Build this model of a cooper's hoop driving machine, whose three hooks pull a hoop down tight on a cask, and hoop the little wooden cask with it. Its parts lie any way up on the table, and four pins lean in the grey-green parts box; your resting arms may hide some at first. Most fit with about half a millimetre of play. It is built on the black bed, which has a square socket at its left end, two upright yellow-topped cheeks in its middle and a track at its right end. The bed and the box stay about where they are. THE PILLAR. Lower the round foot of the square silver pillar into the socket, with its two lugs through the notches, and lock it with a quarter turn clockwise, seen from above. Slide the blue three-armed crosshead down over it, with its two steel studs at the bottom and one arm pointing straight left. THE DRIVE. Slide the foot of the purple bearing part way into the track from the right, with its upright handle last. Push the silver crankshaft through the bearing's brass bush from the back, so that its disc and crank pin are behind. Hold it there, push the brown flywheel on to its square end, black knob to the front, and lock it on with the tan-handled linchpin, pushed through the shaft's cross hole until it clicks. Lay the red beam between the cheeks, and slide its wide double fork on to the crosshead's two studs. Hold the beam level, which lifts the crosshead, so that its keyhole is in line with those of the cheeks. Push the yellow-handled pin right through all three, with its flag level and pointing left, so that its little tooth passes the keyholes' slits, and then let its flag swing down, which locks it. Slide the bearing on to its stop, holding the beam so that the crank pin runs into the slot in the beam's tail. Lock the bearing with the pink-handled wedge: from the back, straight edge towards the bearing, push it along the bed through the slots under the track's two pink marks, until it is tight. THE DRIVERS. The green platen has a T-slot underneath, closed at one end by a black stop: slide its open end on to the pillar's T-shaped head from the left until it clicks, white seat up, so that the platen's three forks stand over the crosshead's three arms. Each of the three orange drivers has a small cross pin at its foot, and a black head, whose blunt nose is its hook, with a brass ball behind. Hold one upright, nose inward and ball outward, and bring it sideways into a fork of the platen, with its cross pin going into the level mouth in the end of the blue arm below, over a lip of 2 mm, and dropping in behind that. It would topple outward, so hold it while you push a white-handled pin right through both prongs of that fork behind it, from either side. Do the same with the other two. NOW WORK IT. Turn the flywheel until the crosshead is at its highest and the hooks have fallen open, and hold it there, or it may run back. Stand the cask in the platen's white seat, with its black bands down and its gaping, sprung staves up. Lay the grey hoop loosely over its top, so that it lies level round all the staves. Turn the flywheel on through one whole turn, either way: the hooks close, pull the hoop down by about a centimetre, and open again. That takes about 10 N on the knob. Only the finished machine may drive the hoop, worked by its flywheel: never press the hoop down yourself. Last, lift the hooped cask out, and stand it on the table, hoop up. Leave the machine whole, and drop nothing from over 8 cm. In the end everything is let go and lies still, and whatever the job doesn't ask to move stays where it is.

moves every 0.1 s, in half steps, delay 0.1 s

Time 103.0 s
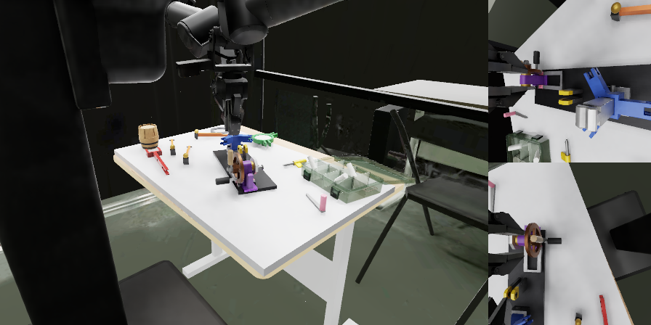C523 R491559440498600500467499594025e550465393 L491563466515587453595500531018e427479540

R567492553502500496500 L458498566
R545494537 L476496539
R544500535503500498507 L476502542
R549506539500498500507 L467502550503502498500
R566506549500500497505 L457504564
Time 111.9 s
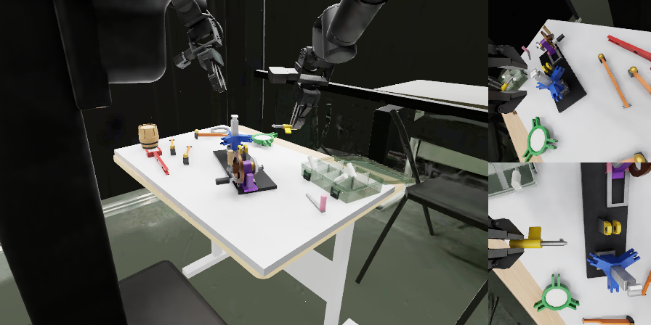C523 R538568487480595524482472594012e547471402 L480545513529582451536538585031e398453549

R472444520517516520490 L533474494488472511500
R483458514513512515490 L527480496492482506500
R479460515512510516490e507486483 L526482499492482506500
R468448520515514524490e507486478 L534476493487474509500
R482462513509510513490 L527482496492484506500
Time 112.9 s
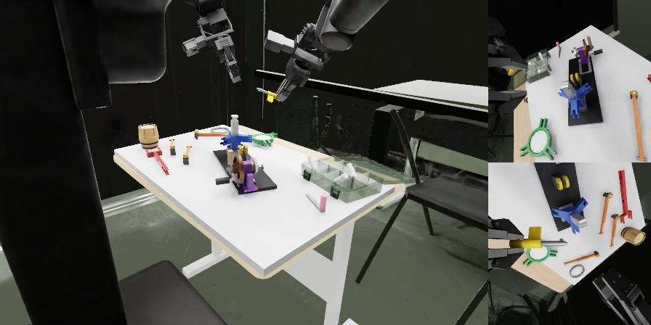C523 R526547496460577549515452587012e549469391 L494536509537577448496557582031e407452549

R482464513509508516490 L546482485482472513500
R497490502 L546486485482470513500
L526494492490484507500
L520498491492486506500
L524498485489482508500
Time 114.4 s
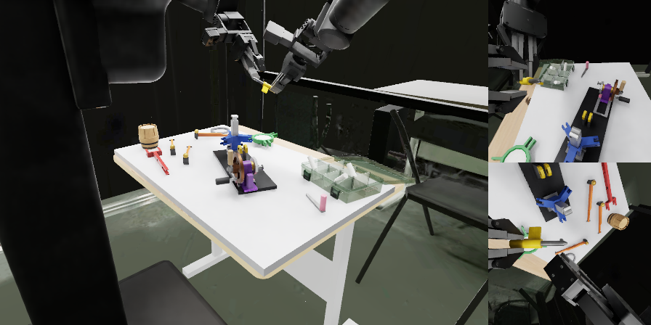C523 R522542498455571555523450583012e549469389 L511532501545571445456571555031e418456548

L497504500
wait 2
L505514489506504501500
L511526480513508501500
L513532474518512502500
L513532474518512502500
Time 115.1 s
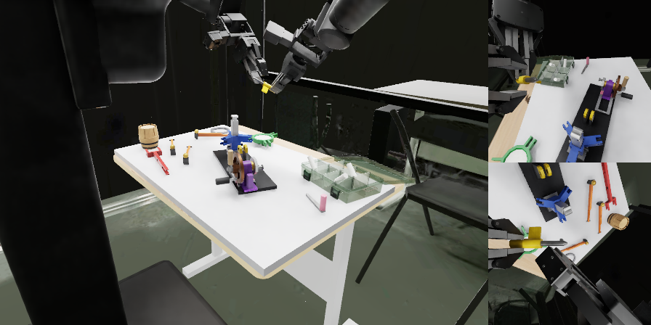C523 R522542498455571555523450583012e549469389 L512535500543573448456568559031e420456548

L511526478513510501500
L507520483511508502500
L504512492506504501468
L502504496502502499468
L498502501500500500480
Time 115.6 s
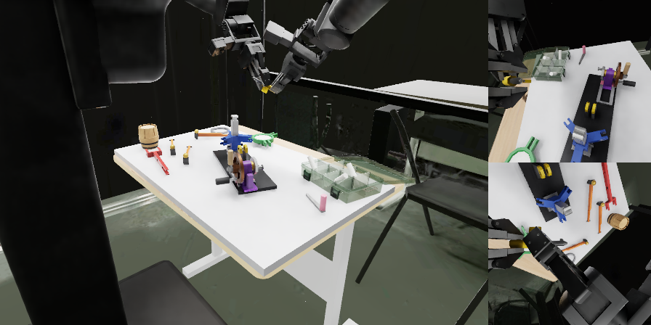C523 R523542498455571555523450583012e549469389 L515541495539579453460560569017e427457546

L499500498500500500487
L499500498500500500487
L499500498500500500487
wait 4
R500500500500500500517
R500500500500500500517
R500500500500500500514
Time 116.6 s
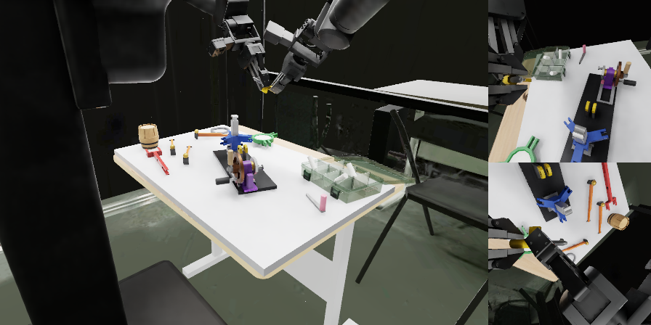C523 R523542498456571555523450583014e549469389 L515541495539580454460560569014e427457546

hold
hold
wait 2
R509488491
R516476481
R525462470
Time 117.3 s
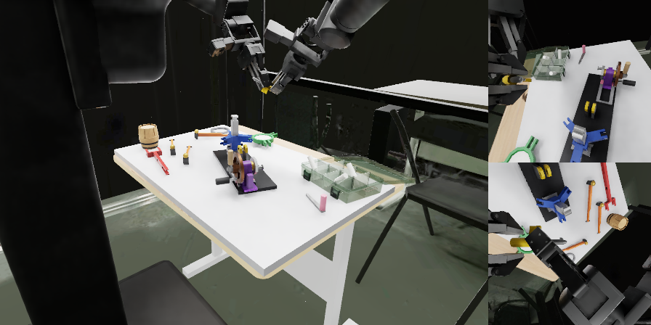C523 R523540497455571555523450583027e549468388 L515541495539580453460560569014e427457546

R529454465
R537464455498500497500 L501500502509510491490
R540480445494500495500 L502500503516522484490
R538500436494500495500 L503496500517524483490
R537512435493500493500 L503496500516522484490
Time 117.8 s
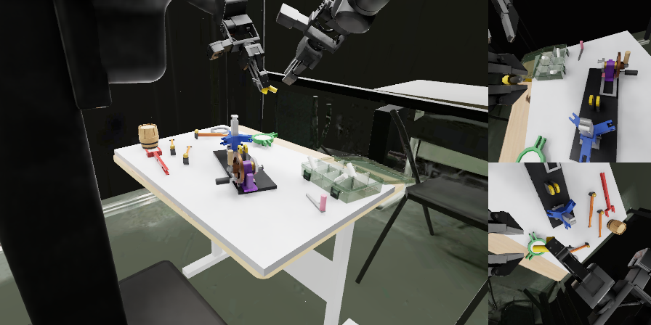C523 R531532486457573553522451584027e550463377 L515541496540580456471557577014e427456546

R533518440491500494500 L502496496511518488490
R530520445492500496500 L502498499512516489490
R532528441494500495500 L500500500514520488490
R533534440493502493500 L500500497514520488490
R531538439491502494500 L499500498514518488490
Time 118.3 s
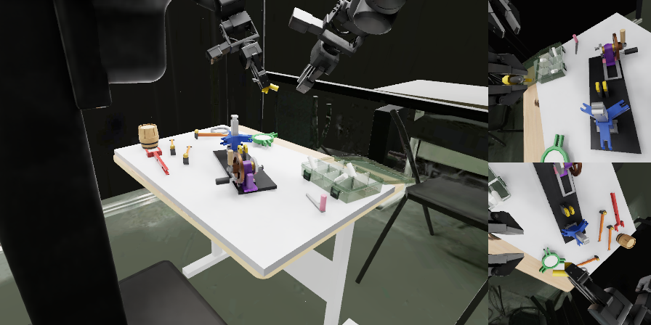C523 R539537471460578549519455587027e549461368 L515541497542581459492549587014e428454546

R527540442491500494500e495492479 L500498497514518488490
R528540443491502494500e496494483 L500500500512518489490
R530540445492502496500 L500500500514518488490
R530542442492502496500 L500500500515518487490
R528544443491502494500 L499498498512518489490
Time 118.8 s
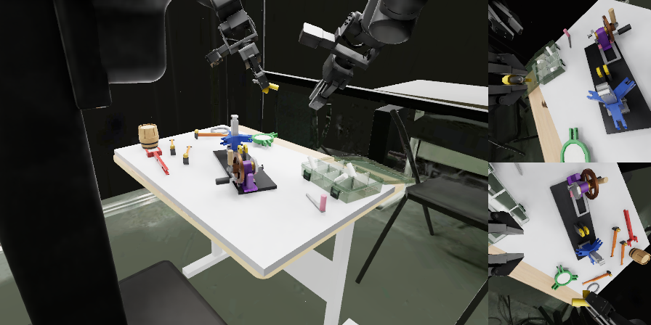C523 R546546458464582544517460590027e547460363 L516541497545581462511537592014e428453546

R525546446491500494500 L500498500513518491490
R524548444492500496500 L501500502515520490490
R524546444492502496500 L499500498515520490490
R526546443491502494500 L500500500515518490490
R526548443493500493500 L500500497515520490490
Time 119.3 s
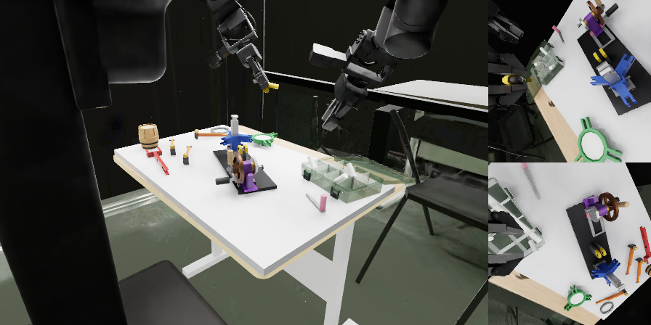C523 R552557445469587538515465592027e546462360 L516541498547581466529522593014e428451546

R524546447492502496500 L500500497513518491490
R524544447492502496500 L499500498516522488490
R525544446491500494500 L500500500521526485490
R506512484490508502500 L500500500521528485490
R486478529489516512500 L499500498522528487490
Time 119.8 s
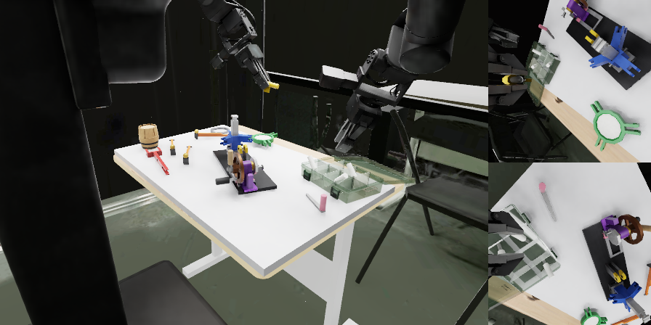C523 R558566433473590533516470594027e545463359 L516541499550581470549503587014e428449546

R475456554493516515500 L499500498519524489490
R477454558492516513500 L500500497517522490490
R479458549492514513500 L500500500514518492490
R478458552492512513505 L498500497514518492490
R478458552491514511505e512482528 L499500498516520491490
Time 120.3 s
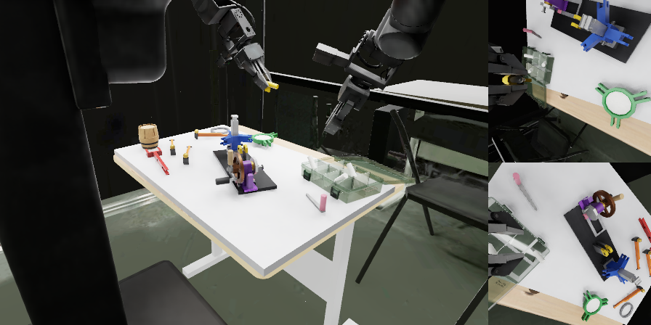C523 R553557444466589530534482592028e547461362 L517541499552581473564483575014e428447546

R478458555491514511500e512480531 L499500498516520491490
R477458551489512512500 L499500498515518494490
R476458553489514512500 L498502497515520494490
R478458555491514511500 L499502498517520493490e500500500
R475460554491512511500 L497502500517518493490e500500500
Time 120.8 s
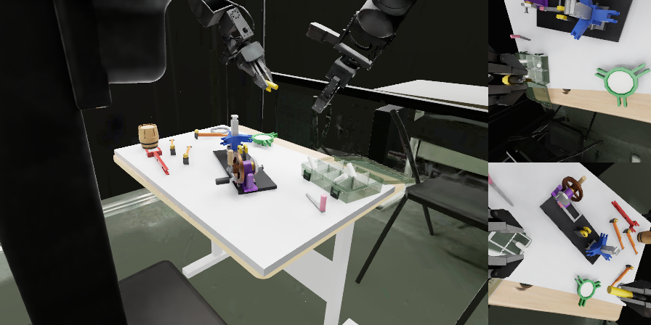C523 R547547458460587528548495587032e549458369 L517541500554581477574468559014e429444545

R473460556489514512500 L498500497514518492490
R473462556489512512500 L496502498515518494490
R473464556489512512500 L496502498508510497490
R472466557488514511500 L498502497
R473468556488514511500
